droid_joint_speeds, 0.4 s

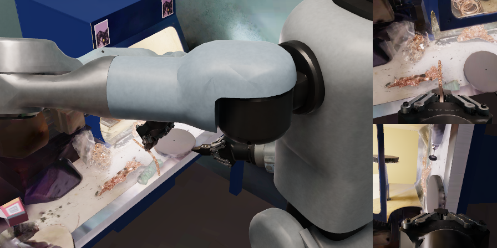R joints -69 72 1 93 97 -5 0, 462 10 13, 79 55 -28, -22 -17 -96, 0. L joints -27 -42 83 -118 -137 -1 -67, 441 161 96, 41 4 -91, 10 -100 0, 7. Camera -420 566 877, 69 -41 -60, -52 -86 0

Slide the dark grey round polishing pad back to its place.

[0.15, 0.00, -0.09, -0.08, 0.07, 0.05, 0.03, 1.00, 0.00, 0.00, 0.00, 0.00, 0.00, 0.00, 0.00, 1.00]
